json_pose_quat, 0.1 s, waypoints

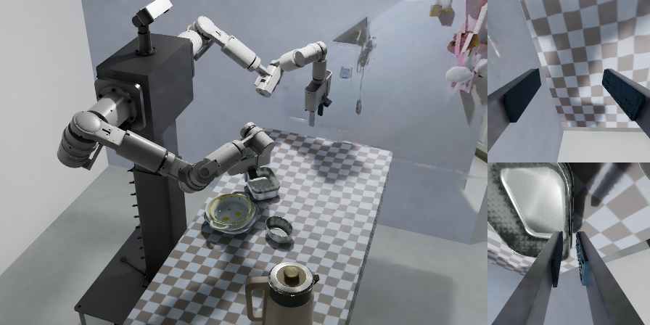R 317 98 76, -14 42 -90, -78 -61 -17, 14. L 473 461 161, -2 16 -99, -19 -97 -16, 69. Camera 872 -1471 1280, -28 78 -56, 94 34 0
{"right": {"position": [0.317, 0.098, 0.076], "rotation": [0.166, -0.883, 0.410, 0.156], "gripper": 0.014}, "left": {"position": [0.473, 0.461, 0.161], "rotation": [0.080, -0.992, 0.096, 0.017], "gripper": 0.069}}

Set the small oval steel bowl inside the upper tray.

{"right": {"position": [0.329, 0.077, 0.150], "rotation": [0.166, -0.885, 0.407, 0.158], "gripper": 0.034}, "left": {"position": [0.473, 0.462, 0.161], "rotation": [0.079, -0.992, 0.098, 0.016], "gripper": 0.070}}
